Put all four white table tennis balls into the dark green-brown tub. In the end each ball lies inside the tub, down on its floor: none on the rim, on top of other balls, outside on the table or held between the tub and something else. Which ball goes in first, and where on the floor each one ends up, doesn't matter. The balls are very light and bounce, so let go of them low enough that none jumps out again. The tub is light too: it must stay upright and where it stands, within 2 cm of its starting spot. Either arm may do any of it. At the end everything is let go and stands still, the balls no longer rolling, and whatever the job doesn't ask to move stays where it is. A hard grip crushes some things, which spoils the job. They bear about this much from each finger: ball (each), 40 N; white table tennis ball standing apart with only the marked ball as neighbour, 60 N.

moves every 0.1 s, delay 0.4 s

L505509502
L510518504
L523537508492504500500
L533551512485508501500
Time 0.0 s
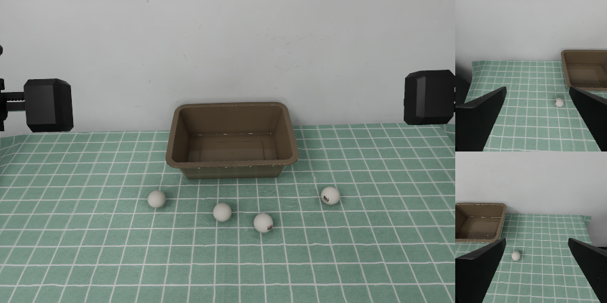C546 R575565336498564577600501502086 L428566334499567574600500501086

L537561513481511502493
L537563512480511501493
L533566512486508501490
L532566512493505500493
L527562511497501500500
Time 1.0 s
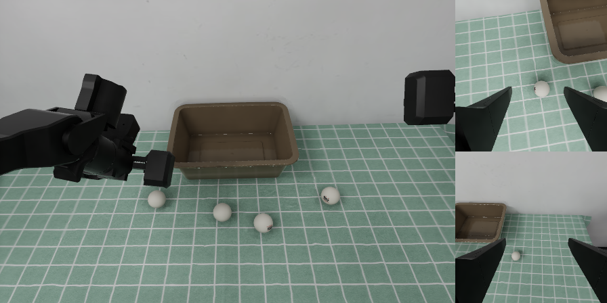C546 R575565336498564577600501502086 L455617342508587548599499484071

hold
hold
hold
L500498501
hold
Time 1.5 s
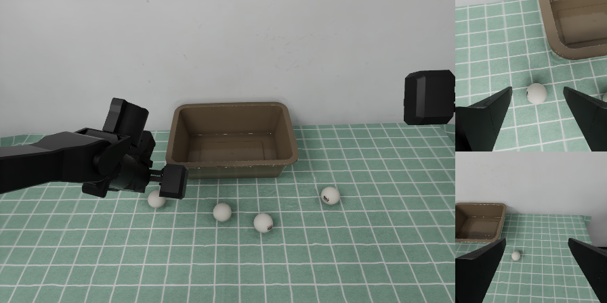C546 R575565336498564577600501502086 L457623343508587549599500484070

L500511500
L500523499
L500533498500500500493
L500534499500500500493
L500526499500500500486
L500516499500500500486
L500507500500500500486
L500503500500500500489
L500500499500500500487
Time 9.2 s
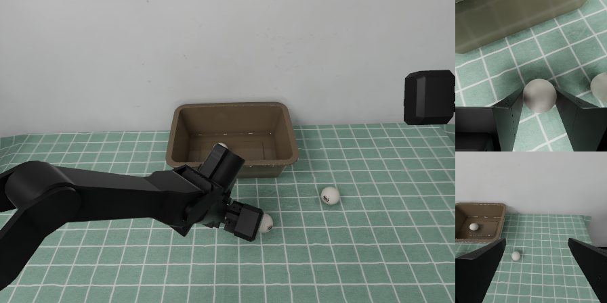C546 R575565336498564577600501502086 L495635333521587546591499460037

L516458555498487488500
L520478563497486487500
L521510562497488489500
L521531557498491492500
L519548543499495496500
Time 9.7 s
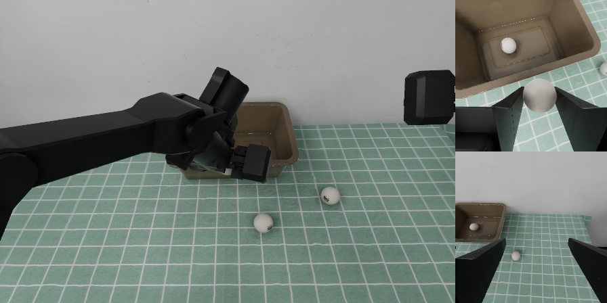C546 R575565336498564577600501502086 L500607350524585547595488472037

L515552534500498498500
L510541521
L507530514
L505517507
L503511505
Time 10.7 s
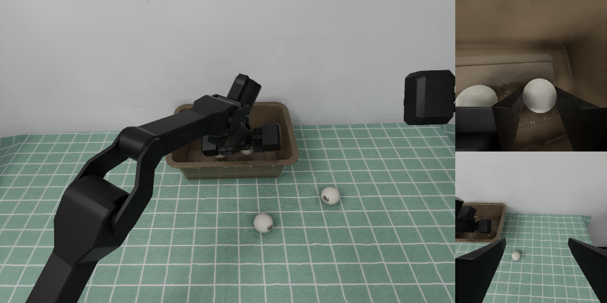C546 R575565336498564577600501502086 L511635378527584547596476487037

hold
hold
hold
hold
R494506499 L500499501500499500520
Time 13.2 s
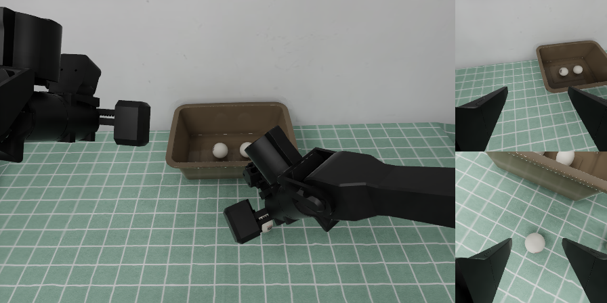C546 R514622327480586546590498543069 L448577342514567573599498483083

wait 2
R500511501
R501523502
R501531501500500500493
R501533501500500500493
R500525501500500500486
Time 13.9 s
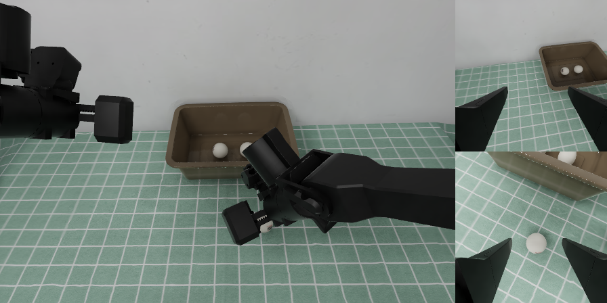C546 R514625327480586546590498543069 L446575341513567573599498484083

R500516501500500500486
R500507500500500500486
R500503499499500500490
R500501500499500500487
R500500500500500500494
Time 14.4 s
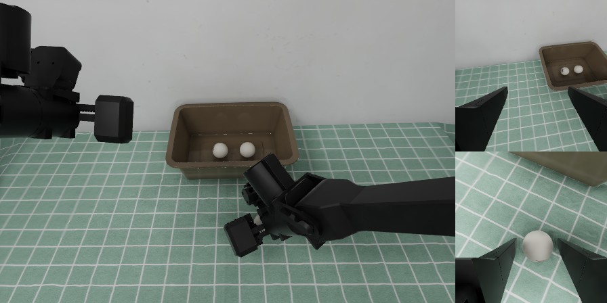C546 R514637328480586547590498543042 L446575341513567573599498484083

R500500500501499500494
R500500500500499500494
R500500500500500500504
hold
hold
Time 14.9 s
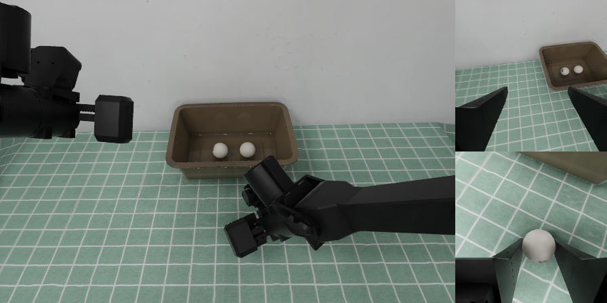C546 R514637328480586546590498543037 L446575341513567573599498484083

hold
R498492503500500500506
R496484506
R492465516
R488451525501499501500
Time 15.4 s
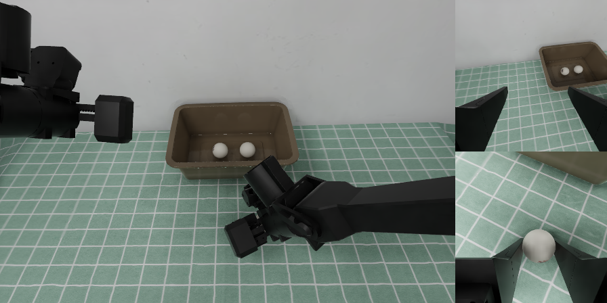C546 R514637328480586546590498543037 L446575341513567573599498484083

R483445534502498504500
R480447539503497505500
R476455546504495507500
R474461551506493509500
R471473556507492511500
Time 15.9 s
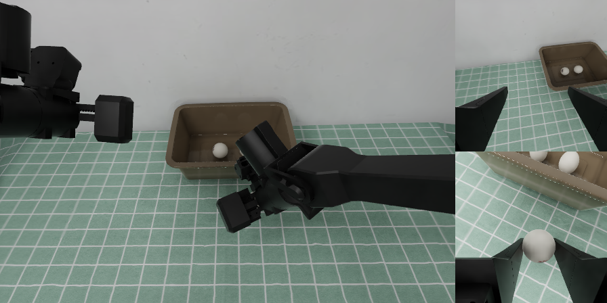C546 R509620337478585547590499544037 L446575341513567573599498484083

R470483559507491512500
R469500559508490513500
R469511558508490513500
R473530551506492510500
R477541544505494508500
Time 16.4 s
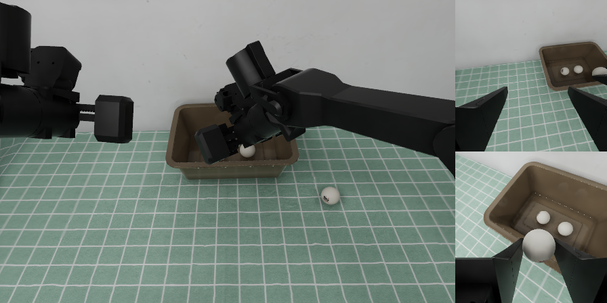C546 R494603366456574551583511555037 L446575341513567573599498484083

R483548531503497505500
R489549521502498503500
R494539510
R497529505
R499517502
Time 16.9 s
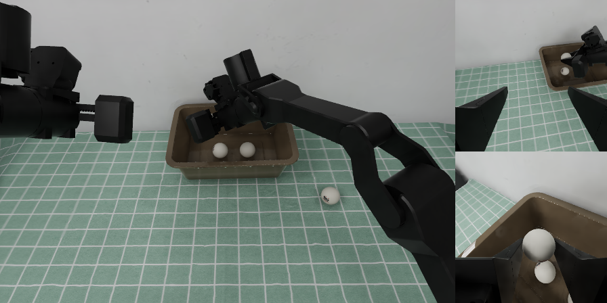C546 R483620387441562551574517565037 L446575341513567573599498484083

R500512501
R500506500
hold
hold
hold
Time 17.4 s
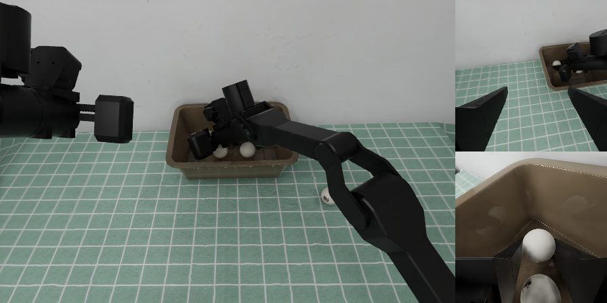C546 R482633390440561551574517565037 L446575341514567573599498484083

hold
R500499500500500500519
R500499500500500500519
R502490499500500500511
R505482497
R517466488500501499500
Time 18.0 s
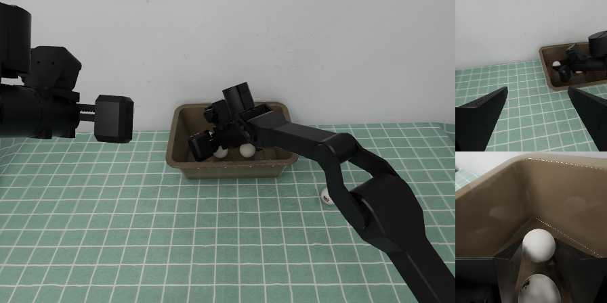C546 R482634390440561551574517565051 L446575341514567573599498484083

R529456481
R540453474496508496500
R545456471493514493500
R551465467489521488510
R556471466488525486510
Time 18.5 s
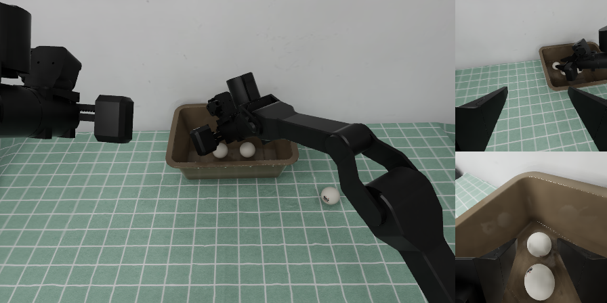C546 R488621385441562552574517565054 L446575341514567573599498484083

R560482463487526485510
R561489460488525486500
R561503460491520489500
R561513461493515492500
R556528463496507496500
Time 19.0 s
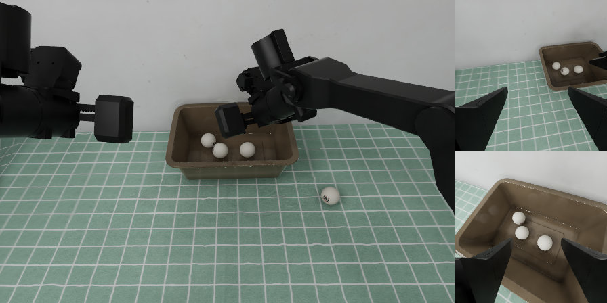C546 R516603368478581555595506529067 L446575341514567573599498484083

R553534465498503498500
R544538471
R537537476
R523527484
R513516491
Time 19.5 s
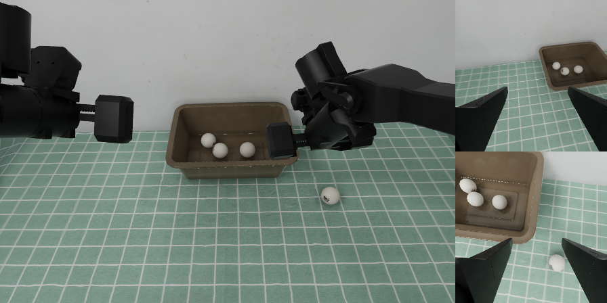C546 R543611351496586550599498512068 L446575341514567573599498484083

R504505497
R502502499
hold
hold
R500511500
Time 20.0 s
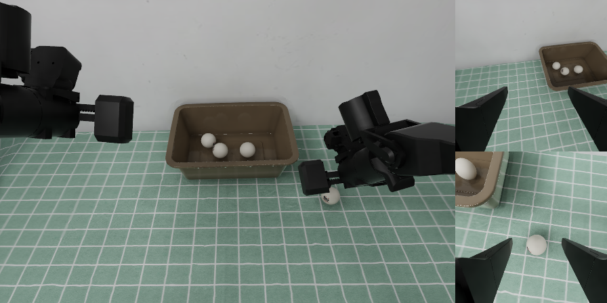C546 R554622344496587550599498511068 L446575341514567573599498484083

R500523500
R501533499499500500493
R501534499499500500493
R500526499500500500486
R500517500500500500486
R500507501500500500486
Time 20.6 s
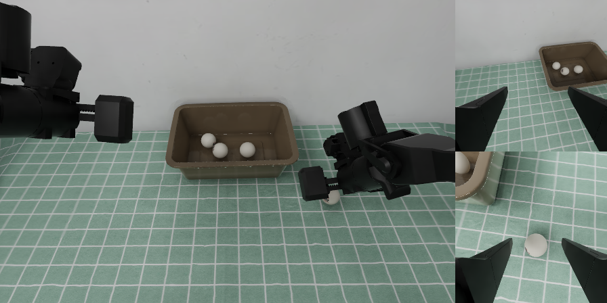C546 R554629344496586550599498511065 L446575341514567573599498484083

R500502500500500500491
R500500499500500500489
R501501500500500500493
R500501500500500500494
R500500499500500500494
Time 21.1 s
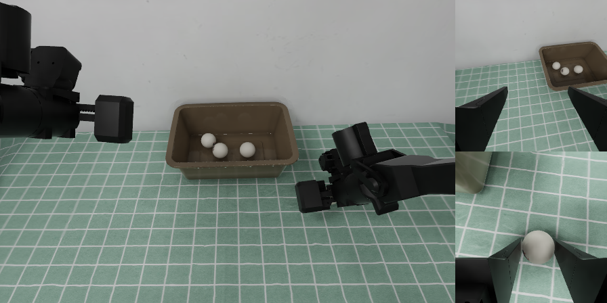C546 R554637344496586550599498511038 L446575341514567573599498484083

R500501499500500500494
R500501499500500500504
hold
hold
R499489500500500500506
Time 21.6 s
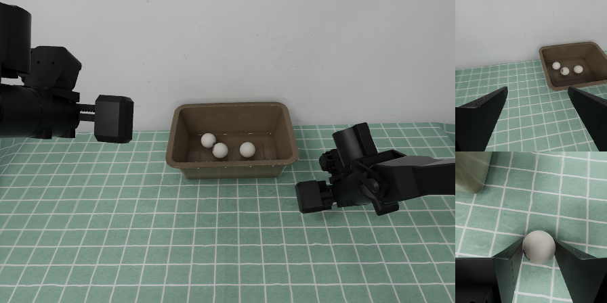C546 R554637344496586550599498512037 L446575341514567573599498484083

R497479501
R483458505502500501500
R471444508504500502500
R456441515507501503500
R448449520509502504500
R440461527510502505500
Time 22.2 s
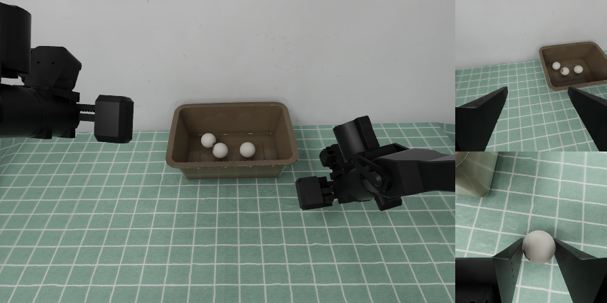C546 R552629344495586550599498512037 L446575341514567573599498484083

R438471533510502506500
R440489541509502506500
R443502548509502505500
R454520553507501503500
R462531555505501502500
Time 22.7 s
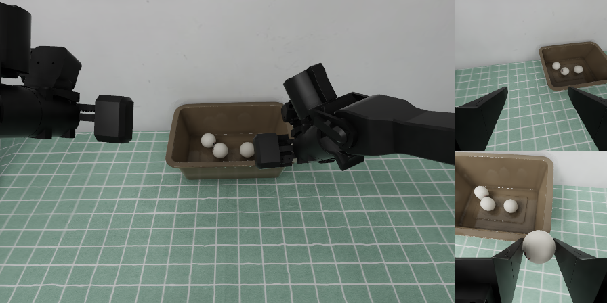C546 R525606355491577563599504510037 L446575341514567573599498484083

R476540552503501501500
R484543548
R493535536
R496525526
R498515516
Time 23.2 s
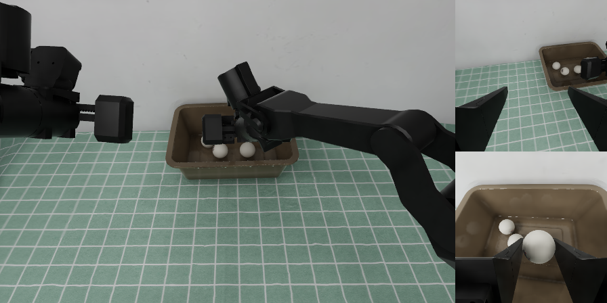C546 R503618380488570570599508508037 L446575341514567573599498484083

R498509510
R500504505
hold
hold
hold
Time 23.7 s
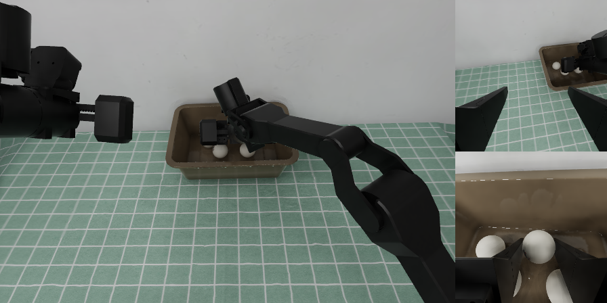C546 R501631392489570570599508508037 L446575341514567573599498484083

hold
R500500500500500500519
R500500500500500500519
R500493495500500501511
R500487489
R504472476500499500500
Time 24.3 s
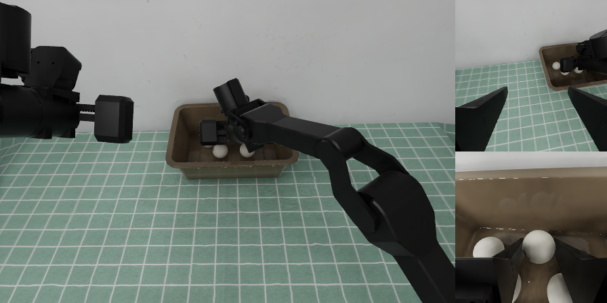C546 R501631393489570570599508508044 L446575341514567573599498484083

R507460465
R516454459502497499500
R523453458502495498500
R533457460502493497511
R539460462503492496511
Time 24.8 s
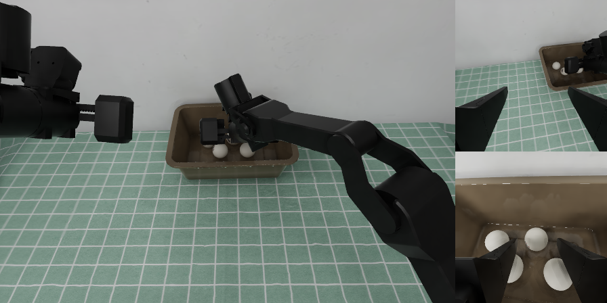C546 R503621384488570570599508510054 L446575341514567573599498484083

R545465464503491496523
R547467465503490496516
R550467467503493497510
R549468466502494498500
R541470469501497499500
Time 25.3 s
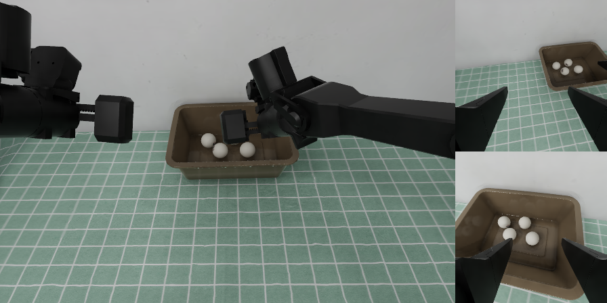C546 R519600365483568571598503521074 L446575341514567573599498484083

R533473472
R520481481
R513489488
R504495495
R501498498
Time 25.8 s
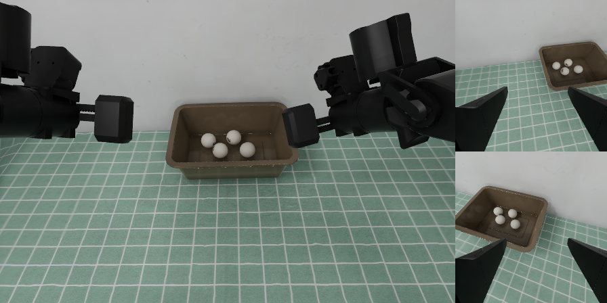C546 R542582349478566572596500530084 L446575341514567573599498484083

hold
hold
hold
hold
hold
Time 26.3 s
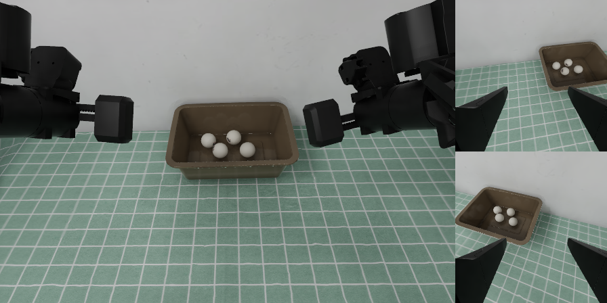C546 R544580347478566572595500530084 L446575341514567573599498484083

hold
hold
hold
hold
hold
